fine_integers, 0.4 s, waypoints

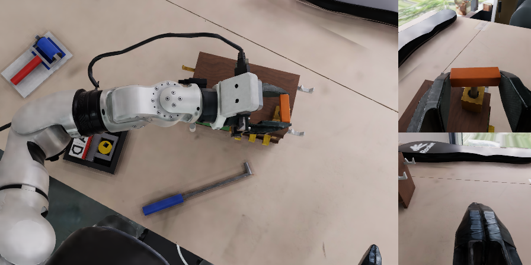R 234 -266 142, 96 17 -21, 17 -99 0, 0. L 352 -51 165, 50 -83 -26, -85 -52 0, 42. Camera 146 -27 832, 17 10 -98, 50 -87 0
23364,-26596,14165,-23520,-2010,-19056,0,35185,-5060,16504,18341,-10284,14084,4150

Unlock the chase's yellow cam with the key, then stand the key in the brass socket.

23406,-26541,14210,-23537,-2075,-19025,4000,35173,-5078,16511,18195,-10433,14158,5444
